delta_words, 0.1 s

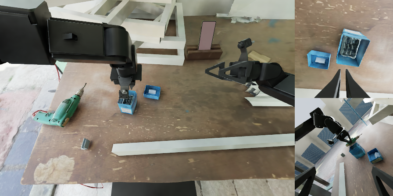R 227 350 308, -100 1 0, 1 71 70, 99. L -76 420 298, 0 100 1, -100 0 0, 8. Base. Camera 560, -1 86 51, 100 2 0

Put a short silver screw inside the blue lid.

R right 0 tipaway 0 open 1 L left 6 down 2 near 5 tipaway 0 open 1 B500500500
